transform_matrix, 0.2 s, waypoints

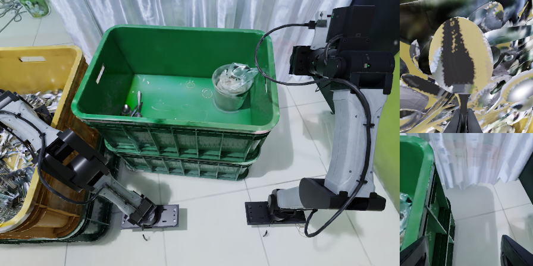R 330 -254 522, 78 -6 -62, -8 -100 0, 59. L 285 535 293, 39 6 -92, 78 51 37, 4. Camera -120 33 941, 48 0 -87, -3 -100 -2
right matrix: 0.620 -0.078 0.781 0.330 -0.047 -0.997 -0.063 -0.254 0.783 0.003 -0.622 0.522; gripper: 0.059
left matrix: -0.495 0.775 0.392 0.285 0.855 0.515 0.062 0.535 -0.154 0.366 -0.918 0.293; gripper: 0.004

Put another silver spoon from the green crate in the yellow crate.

right matrix: 0.619 -0.078 0.781 0.330 -0.047 -0.997 -0.063 -0.253 0.784 0.002 -0.621 0.522; gripper: 0.060
left gripper: 0.022
